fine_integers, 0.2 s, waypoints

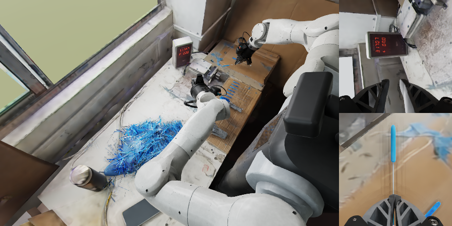R 269 -659 36, 25 5 -97, 72 -68 15, 1. L 380 -243 194, 64 -64 -42, -30 30 -91, 15. Camera 171 270 833, 28 -42 -87, -83 -56 0
26884,-65854,3645,27984,12407,3889,54,37959,-24279,19376,-9001,21720,-13847,1528

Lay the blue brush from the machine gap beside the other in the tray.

25327,-66614,3728,28767,10276,3526,0,37945,-24234,19309,-9004,21730,-13834,1576
